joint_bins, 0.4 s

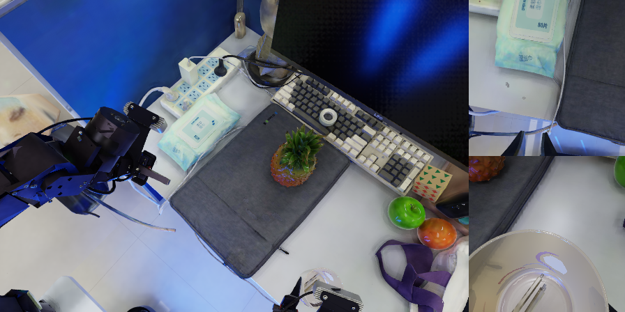R joints 24 90 47 10 3 1, 413 -134 121, 77 28 -57, 34 -94 1, 77. L joints -7 90 87 -57 -9 -13, 394 287 211, 48 8 -87, 16 -99 0, 12. Camera 320 15 773, 30 23 -92, 61 -79 1

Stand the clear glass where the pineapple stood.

104 122 108 140 119 124 193 128 128 128 128 128 128 31
